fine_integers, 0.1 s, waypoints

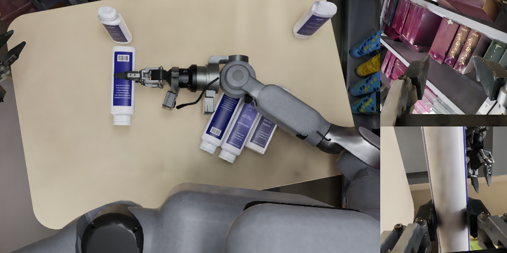R 315 309 140, -10 99 5, -1 -5 100, 32. L 349 519 258, 80 -60 -8, 52 75 -40, 52. Camera 146 117 1045, 7 0 -100, 11 -99 0
31524,30852,13962,1266,-21212,-22331,3223,34908,51885,25838,1943,16995,-8008,5160

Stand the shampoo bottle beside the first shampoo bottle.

34545,28565,14126,-3289,-19596,-20175,0,34877,51949,25802,1923,17017,-7971,5158
